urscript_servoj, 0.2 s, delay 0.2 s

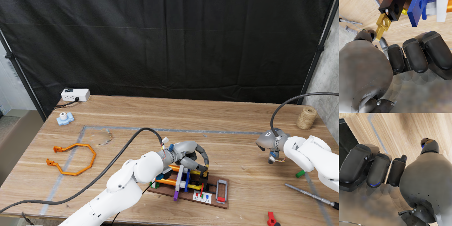R joints -56 -69 -14 -119 -55 -1 39, 534 -332 104, 20 -52 -83, -97 -23 -9, 44, tips -76 -136 231, -73 -190 232, -31 -138 134, -12 -143 127, 7 -146 125. L joints 51 35 36 -128 21 27 -22, 433 -74 151, -18 -67 -72, 98 -10 -16, 10, tips -47 161 216, -49 180 218, -18 147 127, 0 152 117, 17 159 112. Camera -65 50 836, 75 2 -66, 4 -100 1
servoj([-0.9825, -1.2117, -0.2415, -2.0784, -0.9519, -0.0221, 0.6790]) # right
rq_move(137) # right
set_thumb([-0.076, -0.136, 0.231]) # right
set_index([-0.073, -0.190, 0.232]) # right
set_middle([-0.031, -0.138, 0.134]) # right
set_ring([-0.012, -0.143, 0.127]) # right
set_little([0.007, -0.146, 0.125]) # right
servoj([0.8900, 0.6147, 0.6213, -2.2365, 0.3688, 0.4646, -0.3796]) # left
rq_move(229) # left
set_thumb([-0.047, 0.161, 0.216]) # left
set_index([-0.049, 0.180, 0.218]) # left
set_middle([-0.018, 0.147, 0.127]) # left
set_ring([0.000, 0.152, 0.117]) # left
set_little([0.017, 0.159, 0.112]) # left

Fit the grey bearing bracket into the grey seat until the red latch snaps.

servoj([-0.9439, -1.1205, -0.2212, -1.9562, -0.9814, -0.2292, 0.8247]) # right
rq_move(130) # right
servoj([0.8906, 0.6129, 0.6217, -2.2365, 0.3710, 0.4640, -0.3795]) # left
rq_move(255) # left
set_ring([0.000, 0.153, 0.117]) # left
